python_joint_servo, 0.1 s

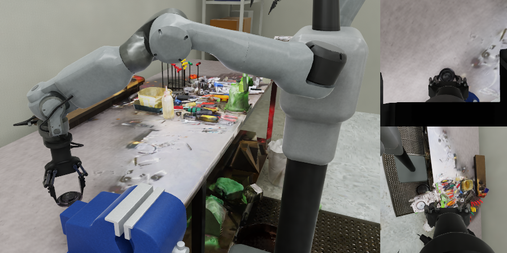R joints -39 -80 -3 94 74 24 -82, 285 -470 526, 32 -3 -95, 94 -8 32, 88. L joints 134 62 -41 -43 -89 35 56, 598 453 64, 0 0 -100, -57 -82 0, 70. Camera -16 1006 611, 36 -84 -40, -92 -39 0
right.servo_j([-0.687, -1.392, -0.045, 1.632, 1.285, 0.417, -1.435])
right.gripper.move(0.088)
left.servo_j([2.342, 1.090, -0.709, -0.757, -1.548, 0.617, 0.972])
left.gripper.move(0.070)

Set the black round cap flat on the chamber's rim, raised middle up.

right.gripper.move(0.089)
left.servo_j([2.298, 1.097, -0.708, -0.799, -1.550, 0.638, 0.959])
left.gripper.move(0.058)
